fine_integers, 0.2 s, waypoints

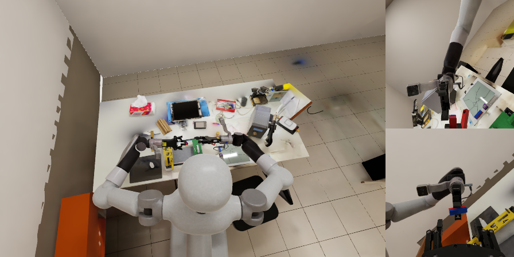R 407 -1 249, -8 98 18, 69 19 -70, 53. L 385 97 250, 7 -99 -12, -67 5 -74, 11. Camera -80 33 1331, 46 1 -89, 0 -100 -1
40691,-121,24850,-12873,-5922,-5749,5325,38540,9675,25009,8046,-19170,17366,1144

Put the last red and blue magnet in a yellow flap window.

42372,-3373,22837,-14662,-8194,-5941,5409,39656,12201,22660,7115,-22107,15319,492
